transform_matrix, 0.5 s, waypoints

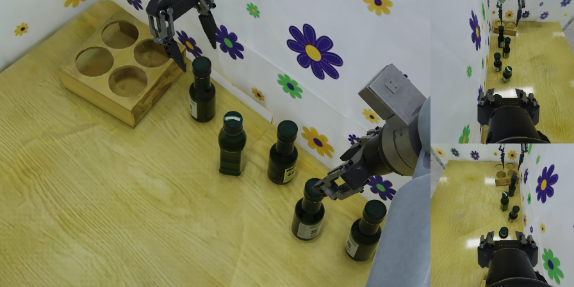R 586 -179 209, 0 45 -89, 100 2 1, 63. L 613 101 207, -2 -45 -89, -100 3 1, 64. Camera 123 -395 1065, 39 36 -85, 68 -73 0
right matrix: -0.024 1.000 0.001 0.586 0.893 0.021 0.449 -0.179 0.449 0.012 -0.894 0.209; gripper: 0.063
left matrix: -0.025 -1.000 -0.019 0.613 -0.893 0.031 -0.450 0.101 0.450 0.006 -0.893 0.207; gripper: 0.064

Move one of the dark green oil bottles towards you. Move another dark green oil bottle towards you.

right matrix: 0.029 0.999 -0.026 0.612 0.999 -0.030 -0.040 -0.225 -0.041 -0.025 -0.999 0.200; gripper: 0.062
left matrix: -0.242 -0.970 -0.018 0.635 -0.968 0.240 0.077 0.113 -0.071 0.036 -0.997 0.201; gripper: 0.062
